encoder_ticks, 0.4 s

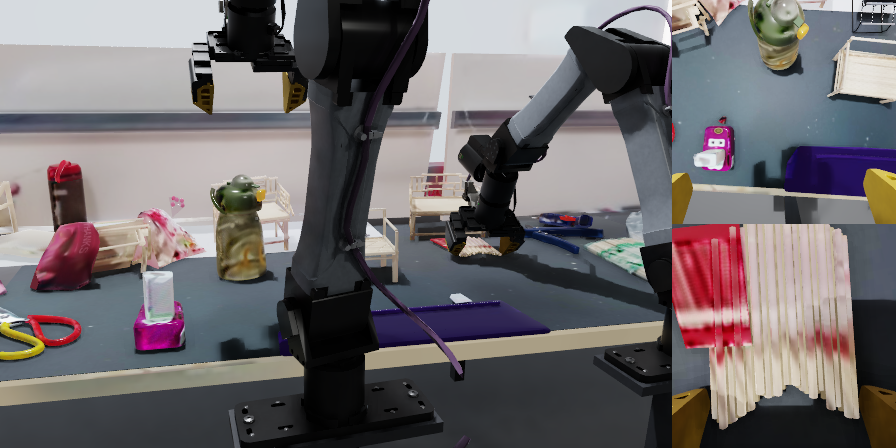R joints 7 115 71 -19 9 16, 454 -196 13, 46 -9 -89, -19 -98 0, 84. L joints 13 76 98 -83 6 10, 274 273 307, 49 0 -87, 1 -100 1, 93. Camera -497 368 339, 93 -26 -25, -27 -96 0
2131,3355,2854,1826,2145,2232,84,2191,2917,3161,1105,2119,2165,93

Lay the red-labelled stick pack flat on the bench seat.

2152,3310,2803,1820,2147,2242,43,2191,2917,3161,1105,2119,2165,93
